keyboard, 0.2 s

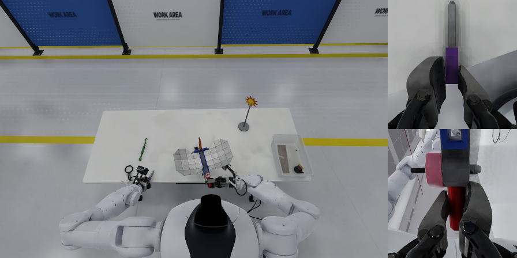R 52 1180 413, -100 0 3, 0 100 1, 19. L -331 1316 471, 20 76 62, 95 1 -32, 13. Camera 1335, -2 84 55, 100 3 0

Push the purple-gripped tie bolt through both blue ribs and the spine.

R> a14 s2 e4 x19 L> r8 s1 x13
